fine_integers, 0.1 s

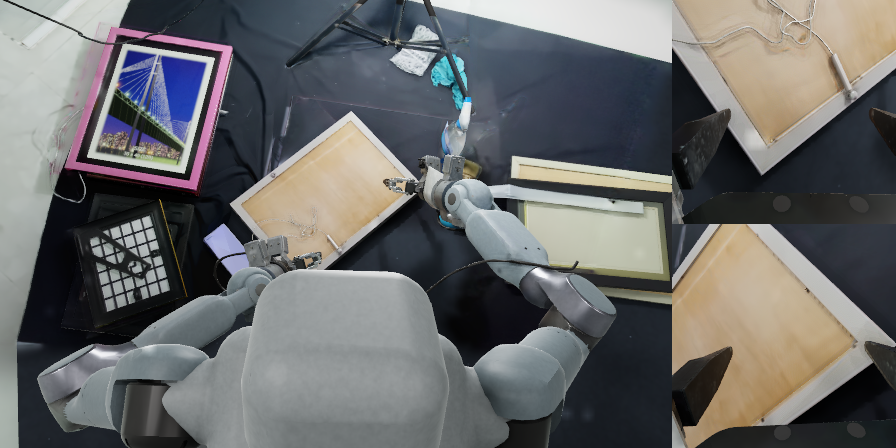R 557 -157 86, 43 41 -80, 10 -91 -41, 101. L 342 88 94, 45 -30 -85, 17 -90 40, 101. Camera 8 14 1490, 29 0 -96, 4 -100 1
55731,-15723,8581,-26350,-103,-6295,10140,34199,8814,9430,26830,3705,5879,10140

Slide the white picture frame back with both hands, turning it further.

57306,-17156,8709,-26364,-289,-6509,10140,32789,8534,9234,26846,3952,5747,10140
